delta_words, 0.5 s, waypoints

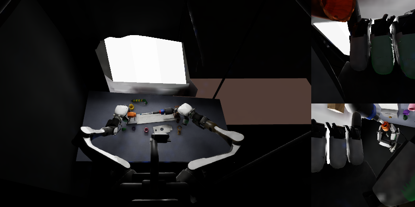R 195 1174 630, -56 82 -11, 47 21 -86, 92, tips 25 133 70, 28 15 79, 19 75 5, 35 73 -7, 50 72 -24. L -197 1201 666, 76 60 26, -5 -34 94, 44, tips 38 -113 67, 38 -44 70, 19 -76 8, 34 -74 -5, 46 -74 -24. Camera 1294, 1 84 54, 100 -1 0

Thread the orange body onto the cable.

R right 0 open 3t500500500i500501500r500500500 L right 18 down 5 near 1 tipaway 1 ccw 1 tipright 7 close 44l500500500
